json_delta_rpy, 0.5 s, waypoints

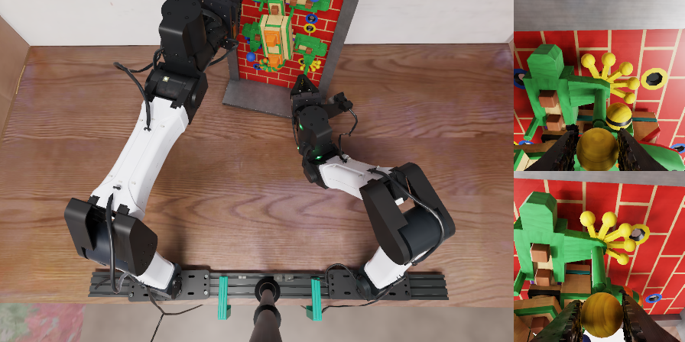R 477 -89 196, 99 4 -10, -9 -10 -99, 23. L 520 64 422, 91 -41 -4, 2 -4 100, 23. Camera 0 21 873, 34 1 -94, 0 -100 -1

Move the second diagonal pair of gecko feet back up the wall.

{"right": {"position": {"x": 10.0, "y": 8.0, "z": 58.0}, "rotation": {"roll": 0.6, "pitch": -0.9, "yaw": 0.8}, "grip": 0.13}, "left": {"position": {"x": 2.0, "y": -10.0, "z": 54.0}, "rotation": {"roll": -0.4, "pitch": -2.2, "yaw": 0.0}, "grip": 0.13}}
